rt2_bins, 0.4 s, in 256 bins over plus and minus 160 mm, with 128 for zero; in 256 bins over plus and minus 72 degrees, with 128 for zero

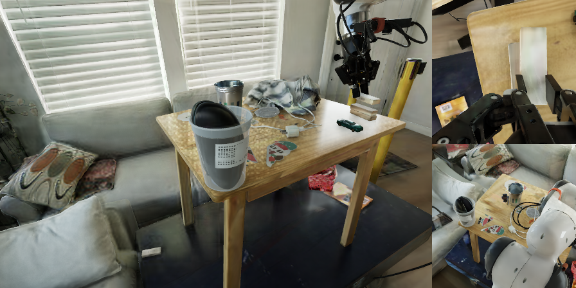R 412 -151 70, -38 19 -91, 44 90 0, 25. Camera 163 590 284, 70 -53 -48, -63 -78 -7

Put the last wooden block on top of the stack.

0 128 128 128 128 128 128 213
